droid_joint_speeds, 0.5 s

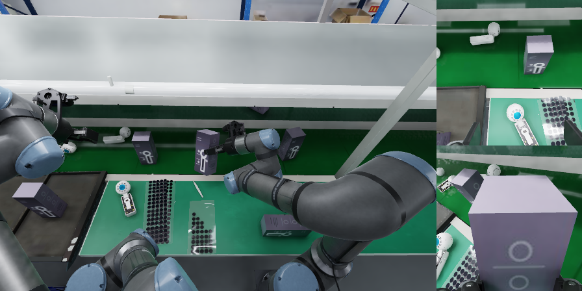R joints -62 -97 -127 -1 118 7, 512 -46 216, 34 71 -62, 62 -66 -42, 64. L joints -44 -53 -109 -85 71 41, 372 372 426, 49 3 -87, 3 -100 -2, 87. Camera -96 -56 932, 67 -3 -75, -1 -100 2

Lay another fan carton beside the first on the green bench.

[-0.40, 0.16, -0.07, -0.63, -0.03, 0.78, 0.74, 0.00, 0.00, 0.00, 0.00, 0.00, 0.00, 0.01]
